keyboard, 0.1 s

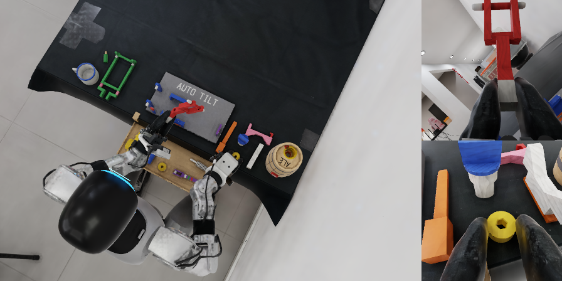R 77 1209 176, 59 51 63, 73 0 -68, 26. L -112 1095 276, 63 -35 70, 65 73 -23, 14. Camera 1220, 0 98 19, 100 0 0

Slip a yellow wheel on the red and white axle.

R> x26 L> x14
